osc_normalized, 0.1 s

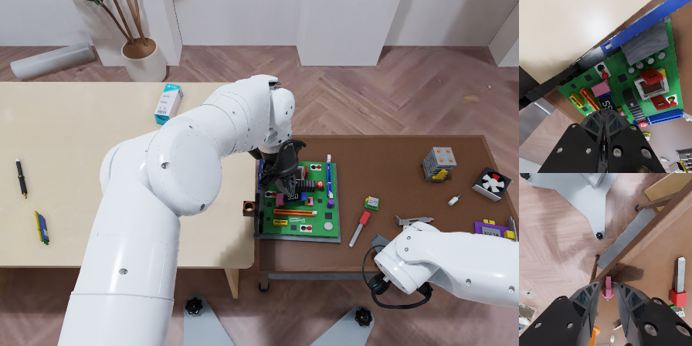R 331 -235 26, 21 -24 -95, 75 66 0, 22. L 481 11 77, -22 -26 -94, 86 -51 -6, 0. Camera 85 64 814, 51 3 -86, 5 -100 0

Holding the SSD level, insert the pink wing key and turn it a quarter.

[0.001, -0.002, -0.006, 0.000, 0.000, 0.000, 0.56, 0.000, 0.000, 0.000, 0.000, 0.000, 0.000, 1.00]
